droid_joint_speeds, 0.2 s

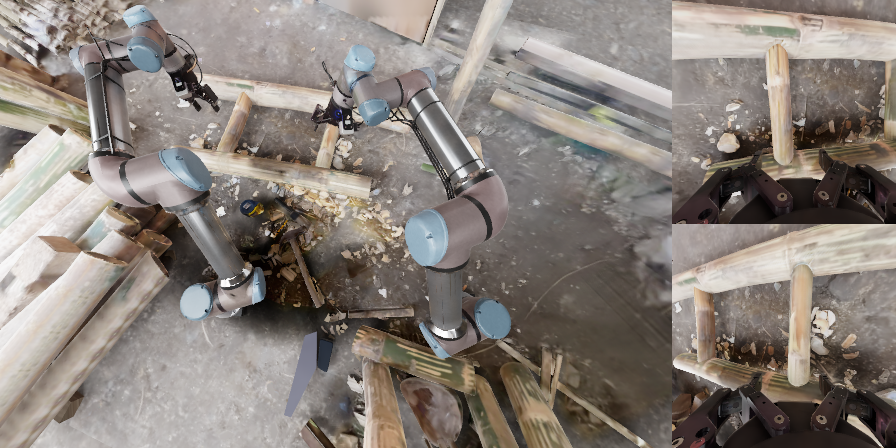R joints 116 -46 47 -96 -70 215, 634 82 214, -8 35 -93, -16 -93 -33, 88. L joints -70 -134 -42 -107 85 -146, 733 569 205, -19 -15 -97, -20 -96 19, 88. Camera 82 7 969, 25 3 -97, 5 -100 -2

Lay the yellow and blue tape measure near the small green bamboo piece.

[0.00, 0.01, -0.01, 0.00, 0.00, 0.00, 0.00, 0.00, 0.00, 0.01, 0.00, 0.00, 0.00, 0.00]
